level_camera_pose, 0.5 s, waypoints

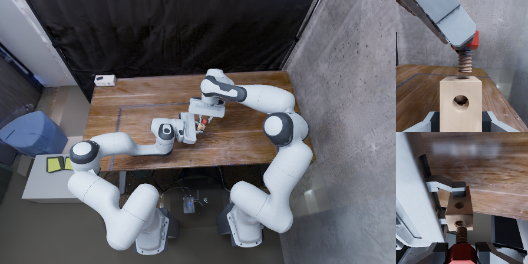R 35 1007 599, -19 73 -66, 97 26 1, 25. L 13 1078 592, 97 25 7, 8 -6 -99, 29. Camera 1221, 0 89 46, 100 0 0
R509752400481573434597526501025 L503770398597525507508494401029

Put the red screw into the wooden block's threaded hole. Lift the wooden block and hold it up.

R508754400481573435597526500014 L503770398597525507508494401019
